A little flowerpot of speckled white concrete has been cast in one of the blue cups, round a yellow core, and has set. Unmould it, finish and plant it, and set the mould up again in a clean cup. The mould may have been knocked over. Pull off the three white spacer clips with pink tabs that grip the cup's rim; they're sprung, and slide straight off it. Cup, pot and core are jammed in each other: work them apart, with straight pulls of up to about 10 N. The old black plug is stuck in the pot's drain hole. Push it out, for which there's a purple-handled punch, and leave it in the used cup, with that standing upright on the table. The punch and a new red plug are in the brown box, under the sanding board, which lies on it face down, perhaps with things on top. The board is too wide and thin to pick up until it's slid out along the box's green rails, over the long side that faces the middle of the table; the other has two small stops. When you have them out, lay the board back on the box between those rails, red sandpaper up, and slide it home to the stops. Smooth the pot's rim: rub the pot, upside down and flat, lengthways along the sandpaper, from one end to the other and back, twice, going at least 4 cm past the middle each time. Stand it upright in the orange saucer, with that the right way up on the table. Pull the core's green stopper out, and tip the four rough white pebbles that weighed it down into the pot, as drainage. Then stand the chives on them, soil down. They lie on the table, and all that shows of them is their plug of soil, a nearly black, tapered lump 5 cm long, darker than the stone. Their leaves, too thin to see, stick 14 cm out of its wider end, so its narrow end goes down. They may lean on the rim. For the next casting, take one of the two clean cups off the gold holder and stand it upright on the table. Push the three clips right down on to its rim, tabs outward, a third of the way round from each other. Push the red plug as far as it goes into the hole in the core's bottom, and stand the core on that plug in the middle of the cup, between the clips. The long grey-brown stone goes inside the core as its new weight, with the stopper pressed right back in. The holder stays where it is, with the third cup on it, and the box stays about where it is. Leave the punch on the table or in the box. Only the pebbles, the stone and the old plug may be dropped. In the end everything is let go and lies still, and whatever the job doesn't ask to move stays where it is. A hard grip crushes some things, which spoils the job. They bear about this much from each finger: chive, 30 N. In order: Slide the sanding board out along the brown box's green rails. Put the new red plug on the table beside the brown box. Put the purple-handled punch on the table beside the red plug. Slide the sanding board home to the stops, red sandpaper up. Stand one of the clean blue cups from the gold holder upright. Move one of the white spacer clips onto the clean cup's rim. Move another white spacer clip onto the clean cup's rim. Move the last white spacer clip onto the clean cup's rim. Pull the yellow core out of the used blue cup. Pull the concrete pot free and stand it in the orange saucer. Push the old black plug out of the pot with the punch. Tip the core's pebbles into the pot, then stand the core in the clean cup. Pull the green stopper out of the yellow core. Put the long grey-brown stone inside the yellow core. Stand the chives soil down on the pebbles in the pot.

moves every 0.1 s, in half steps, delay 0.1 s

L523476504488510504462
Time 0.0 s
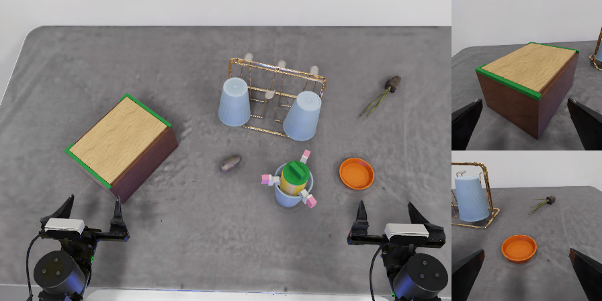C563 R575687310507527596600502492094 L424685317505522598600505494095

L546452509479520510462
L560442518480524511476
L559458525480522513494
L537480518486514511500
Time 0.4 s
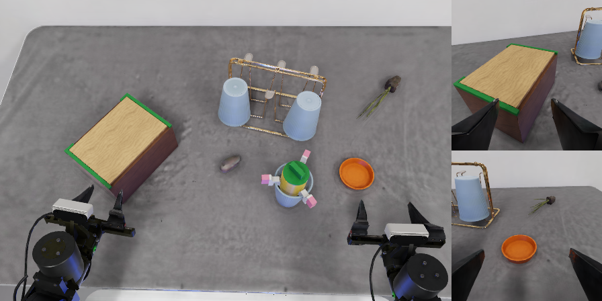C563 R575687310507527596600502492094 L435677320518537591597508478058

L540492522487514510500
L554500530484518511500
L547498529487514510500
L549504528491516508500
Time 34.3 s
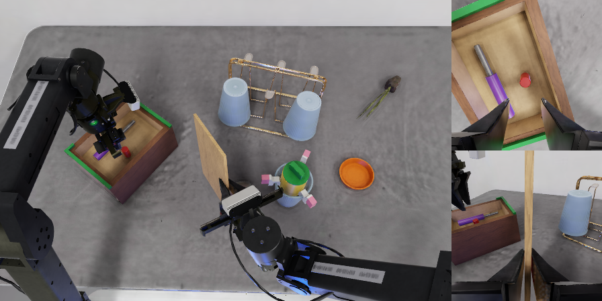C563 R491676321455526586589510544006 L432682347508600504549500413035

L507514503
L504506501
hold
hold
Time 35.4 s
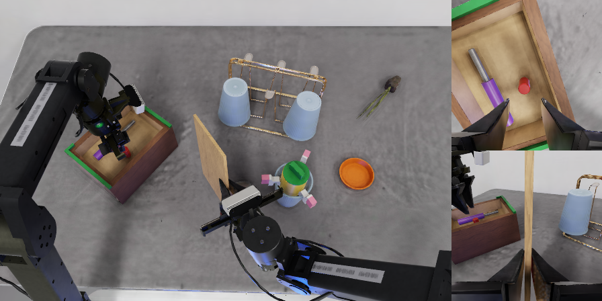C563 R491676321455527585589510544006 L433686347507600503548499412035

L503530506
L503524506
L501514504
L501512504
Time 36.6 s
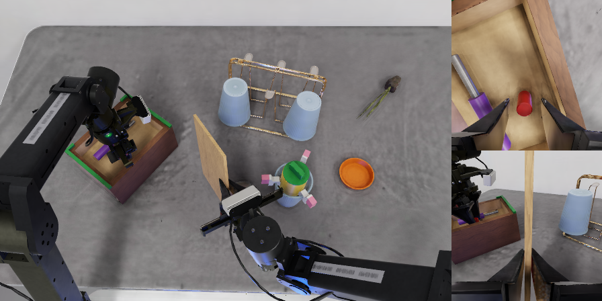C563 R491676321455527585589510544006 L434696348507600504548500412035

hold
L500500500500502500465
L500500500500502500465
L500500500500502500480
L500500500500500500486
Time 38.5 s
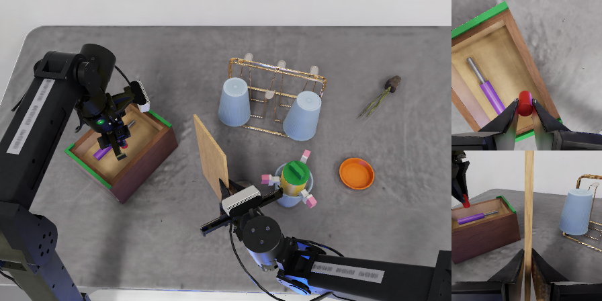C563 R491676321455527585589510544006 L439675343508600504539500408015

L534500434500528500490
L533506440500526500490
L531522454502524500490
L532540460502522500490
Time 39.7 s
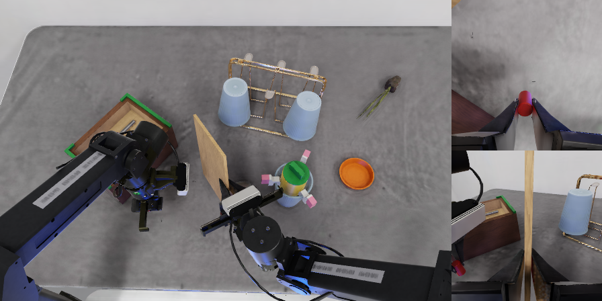C563 R491676321455527585589510544006 L454699316507600498500498400015

L508536501506504497490
L505532503
L504528501
L502518500
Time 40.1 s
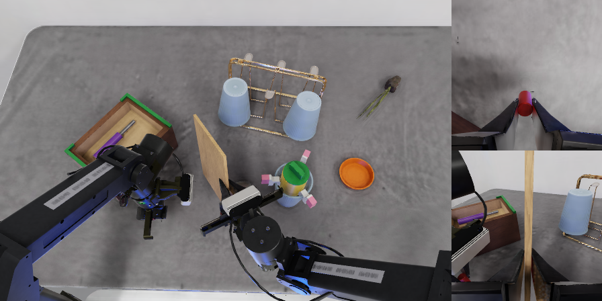C563 R491676321455527585589510544006 L455706315508600499498499400015

L502514502
L502514502
L500516502
L500514500
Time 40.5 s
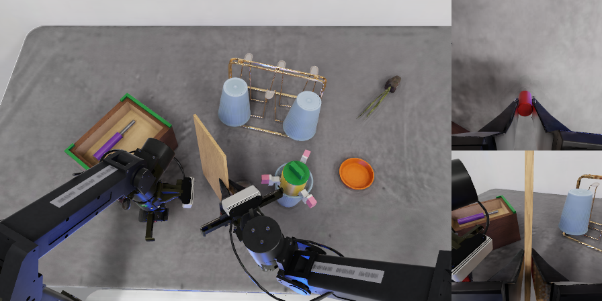C563 R491676321455527585589510544006 L455710315508600500497500400015

L500514502
L500512502
L500506502
hold
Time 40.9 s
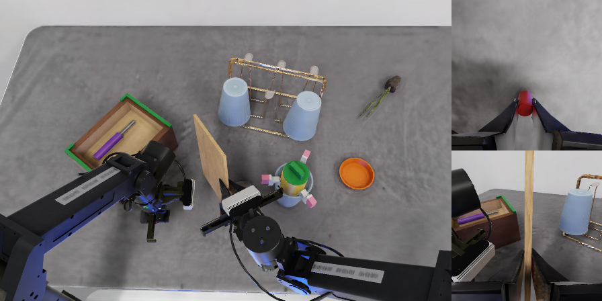C563 R491676321455527585589510544006 L456712315509600500497500400015

hold
hold
R510474509498498502495 L500500500500500500520
R519446517499496504495 L500500500500500500520
R520436521499496504495 L500500500500500500515
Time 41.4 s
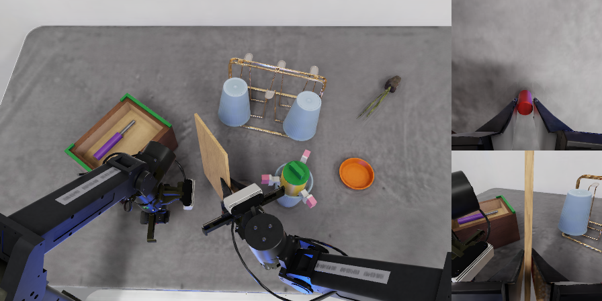C563 R493672323454527585589512544006 L456712315509600500497500400032

R519438519497494505495
R523444518494494501495
R523446516496494503495
R533440527495494505495 L498464498
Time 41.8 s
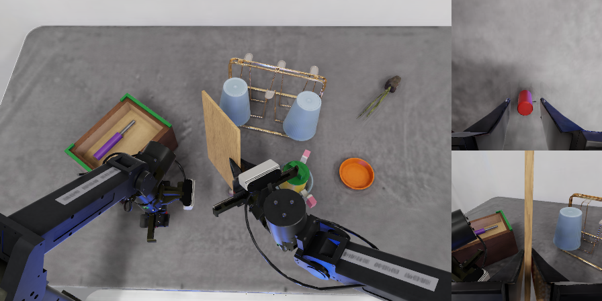C563 R497661327452527584588515546006 L456712315509600500497500400034

R543434538495490507495 L494426499
R543446538495490509495 L487412504500496500500
R534468531497490507495 L479422506498490498500
R527484526497490505495 L479432506496490499500
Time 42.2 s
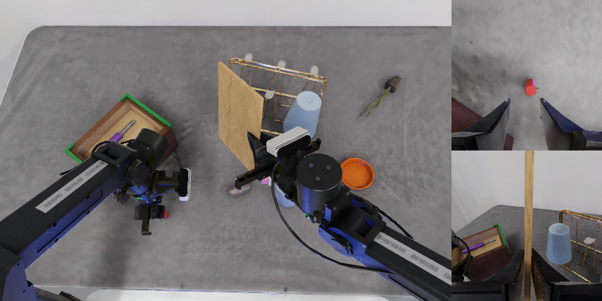C563 R506650334448526581585521548006 L454700317509600502499502400034

R514488514499492504495 L474436514497484496500
R501488504 L469440521499476492500
R493490497 L466444526501474492500
R498490500 L466446526500472490500
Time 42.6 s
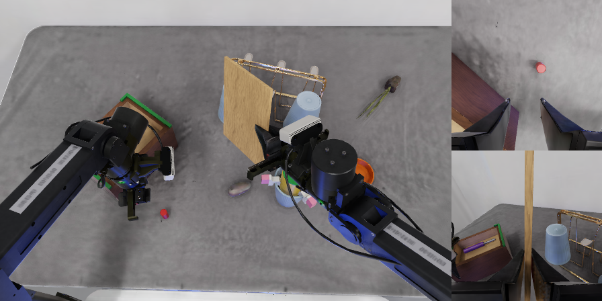C563 R508650337445527579583524550006 L447687322511599504514503401034

R498490500 L462448529500470488500
R498490500 L467458524500474490500
R498492500 L466464528500472490500
R498494500 L461466535500468488500
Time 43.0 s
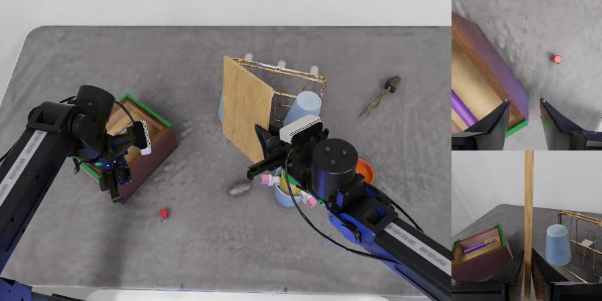C563 R508649337444527579583524550006 L440678328516598508531503405034

L470476527500474490500
L468488530500472490500
L462494541502466488500
L450504551504460487500
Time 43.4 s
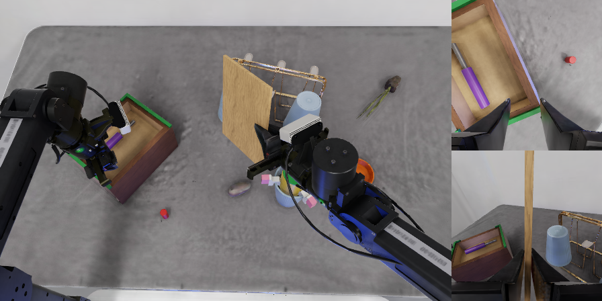C563 R508649337444527579583524551006 L431675335518597513550502413034

L450510553508460487500
L472508537506474489500
L477514532505478491500
L476520528504478489500
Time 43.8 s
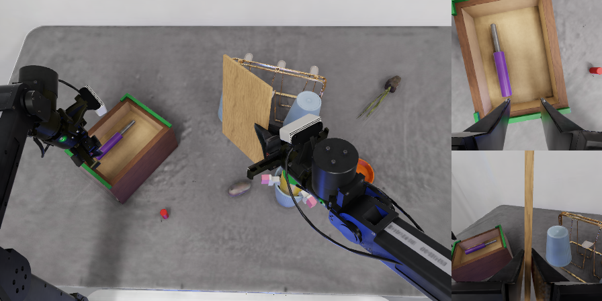C563 R508649337444526579583524551006 L424677342520596520565502424034

L470522529505478491500
L480514526505484493500
L493516519503490493500
L500520514501494496500
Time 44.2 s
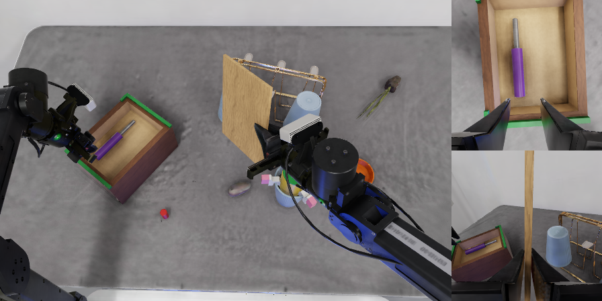C563 R508649337444526579583524551006 L418681346521595524574501433034

L502520514501494496500
L502516512501496496500
L502514512
L502512510502496498500
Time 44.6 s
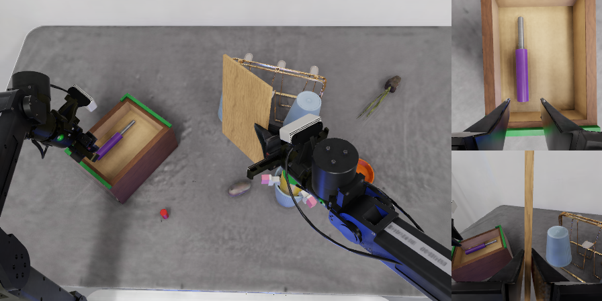C563 R508649337444526579583524551006 L418685348521595524575500434034

L502514510
L502512510
L503506508
L503502506
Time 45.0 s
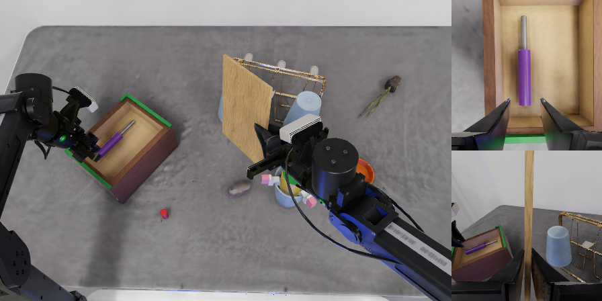C563 R508649337444526579583524551006 L418687349521594525576500435034

L503500504
L503500504
L503500504
L503500504
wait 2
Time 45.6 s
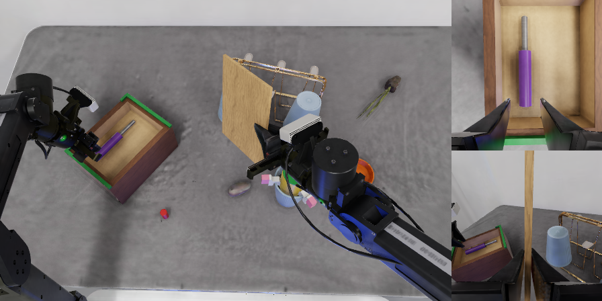C563 R508649337444526579583524551006 L418687349521594525576500435034

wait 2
L505514505
L508530509
L510536509
L507532507
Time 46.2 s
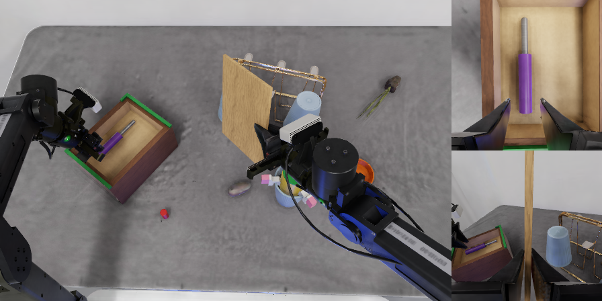C563 R508649337444526579583524551006 L419690350522594525576500435034

L503524506
L500516502
L500514502
L502516502
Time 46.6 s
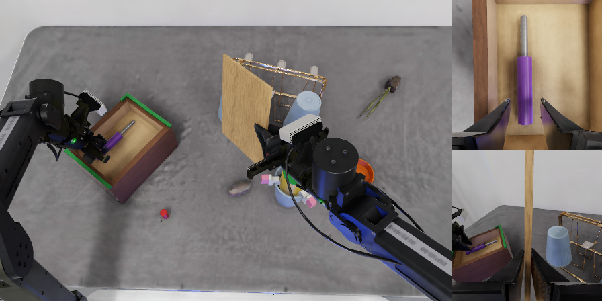C563 R508649337444526579583524551006 L420694351522594526576500435034

L502518502
L502518502
L500518502
L498514500
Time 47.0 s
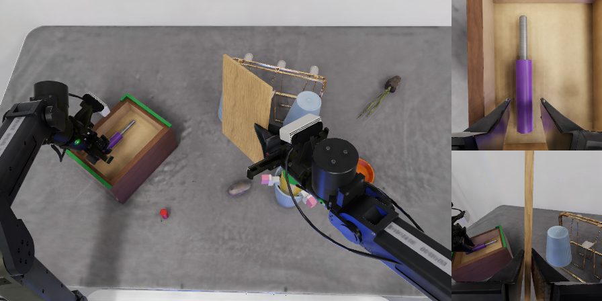C563 R508649337444526579583524551006 L421697352522594526576500435034

L498508498
L498504498
L498504498
L498504498
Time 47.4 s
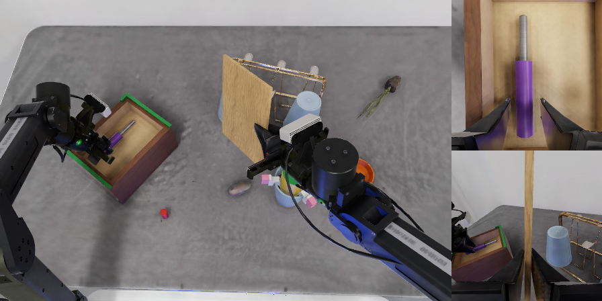C563 R508649337444526579583524551006 L421698352522594526576500435034

L498502498
L498502498
L498502498
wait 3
L500500498500500498467
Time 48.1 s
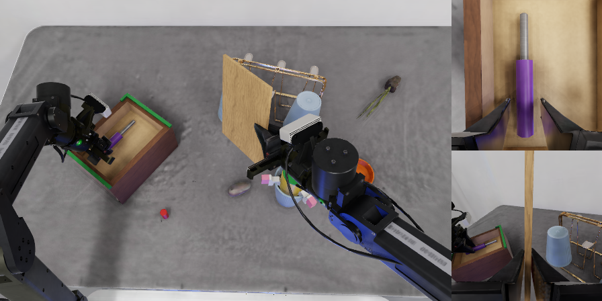C563 R508649337444526579583524551006 L421698352522594525576500435034

L500500498500500498467
L500500500500500498481
L500500500500500498484
L500500500500500500484
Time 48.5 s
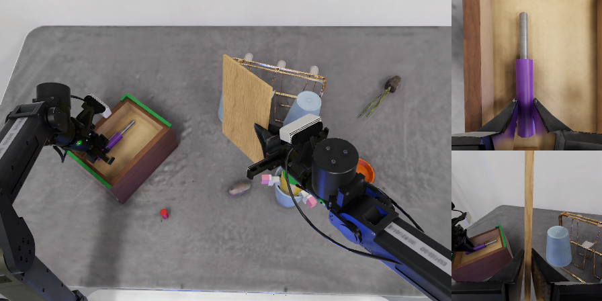C563 R508649337444526579583524551006 L421698352522594525576500435018

L500500500500500500484
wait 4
L500462500
L500424500
L509406494500494498490
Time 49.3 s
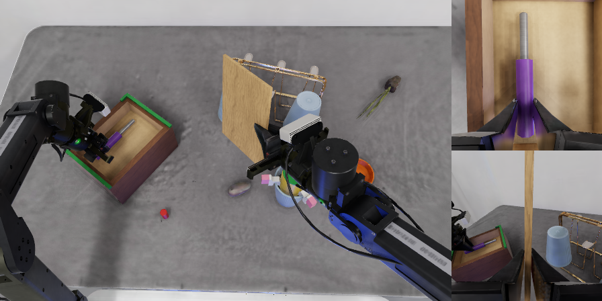C563 R508649337444526579583524551006 L421695352522594525576499435018

L518408485496488499490
L536442472487474496490
L547470464481464497490
L550486461479458497490
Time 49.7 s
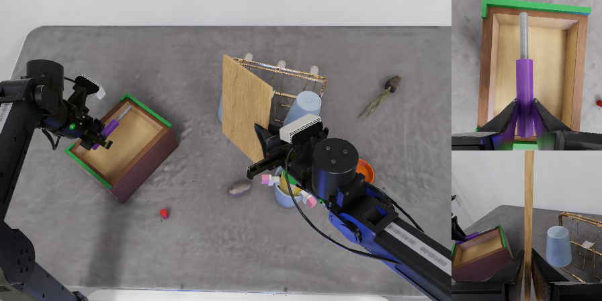C563 R508649337444526579583524551006 L427681349521595521584494446018

L547486464484456499490
L545482464486456500490
L544482462486454500490
L542480461486454502490
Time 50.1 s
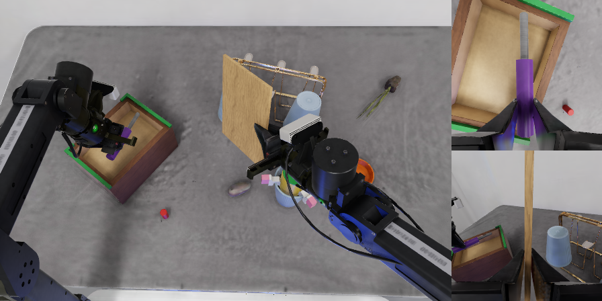C563 R508649337444526579583524551006 L436679342517597516594489467018

L540476461488454504490
L538472459493452505490
L536468458493452505490
L532466458495452507490
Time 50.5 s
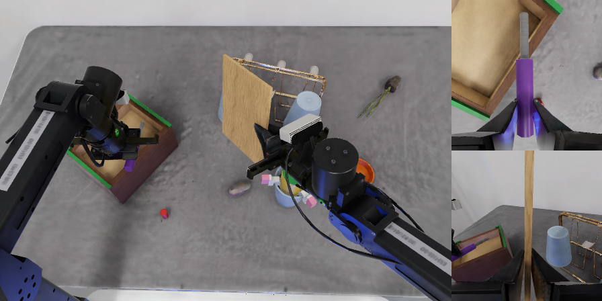C563 R508649337444526579583524551006 L445676334512599511599489494018

L527466457495452507490
L523468458497452509490
L520468460498450511490
L516476463500450510490
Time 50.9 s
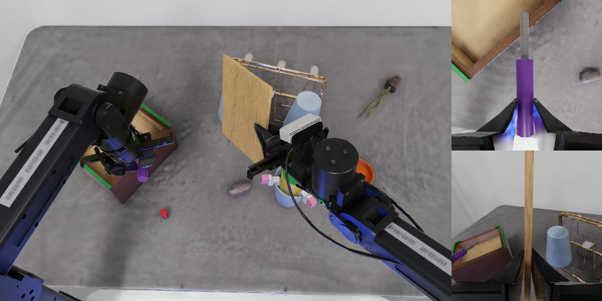C563 R508649337444526579583524551006 L452670326506599509597492523018

L511482466500452510490
L507494470500452512490
L508500474502452514490
L507512479502452514490
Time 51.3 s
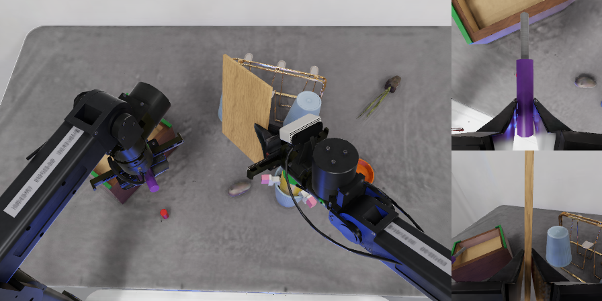C563 R508649337444526579583524551006 L456668319499600507587498549018

L503522481502452514490
L501532484503452516490
L503536483505454515490
L502542486507454517490
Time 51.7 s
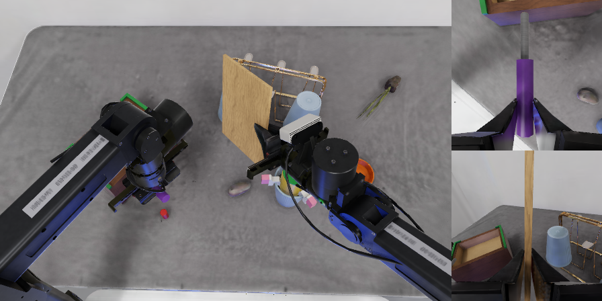C563 R508649337444526579583524551006 L459674314489599504567505574018

L500546486509454517490
L498552486511454516490
L495554485513454516490
L493560483515456518490
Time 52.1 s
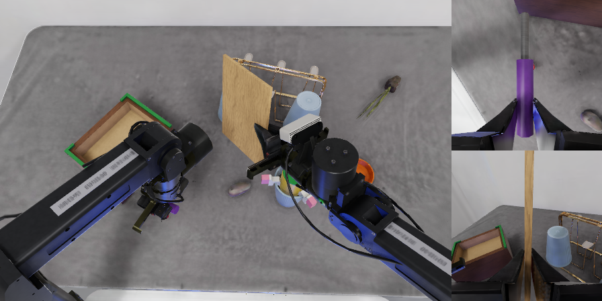C563 R508649337444526579583524551006 L461683310481598502547507588018

L491562481515456518490
L489564482515460518490
L485566484517464515490
L486550490514472512490
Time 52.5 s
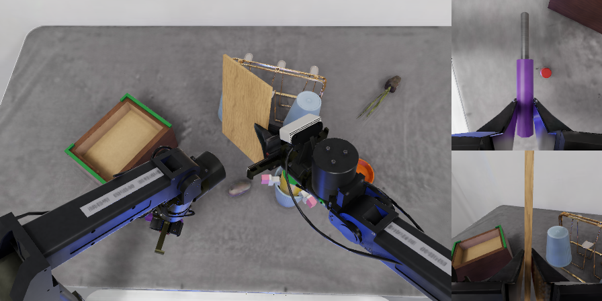C563 R508649337444526579583524551006 L460697305472596501522505597018

L489542498512484508490
L490540502509492507490
L488538502507496507490
L490530502505496507490
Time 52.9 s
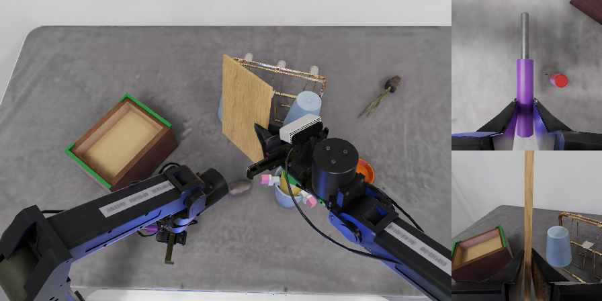C563 R508649337444526579583524551006 L460707303469595502511502599018

L490516504505498507490
L490512504505500507490
L488512504505502505490
L488514502503502506490
